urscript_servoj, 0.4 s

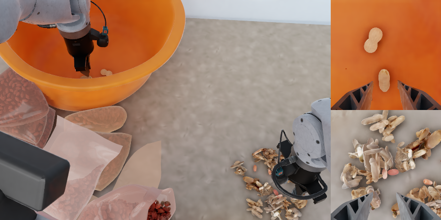R joints 5 -42 -43 -83 0 -13 51, 416 -289 48, 0 0 -100, 69 73 0, 26. L joints -4 -75 83 -43 -94 16 -49, 521 307 51, 0 0 -100, -87 -50 0, 28. Camera 1 -166 856, 51 23 -83, 41 -91 0
servoj([0.0896, -0.7373, -0.7486, -1.4500, 0.0007, -0.2280, 0.8891]) # right
rq_move(174) # right
servoj([-0.0714, -1.3056, 1.4510, -0.7541, -1.6385, 0.2869, -0.8633]) # left
rq_move(168) # left

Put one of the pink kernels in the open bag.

rq_move(173) # right
servoj([-0.0822, -1.3023, 1.4551, -0.7645, -1.6365, 0.2891, -0.8616]) # left
rq_move(166) # left
